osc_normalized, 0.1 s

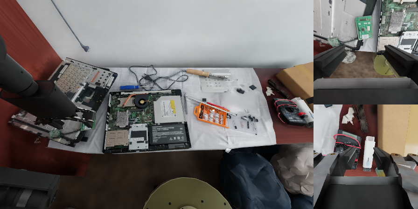R 485 -491 100, 18 0 -98, 15 -99 3, 39. L 404 423 131, -1 1 -100, 1 -100 -1, 78. Camera 240 184 555, 48 -5 -88, -6 -100 2

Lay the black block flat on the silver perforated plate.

[0.070, 0.033, -0.019, 0.027, 0.005, -0.003, -0.03, 0.000, 0.000, 0.000, 0.000, 0.000, 0.000, -1.00]
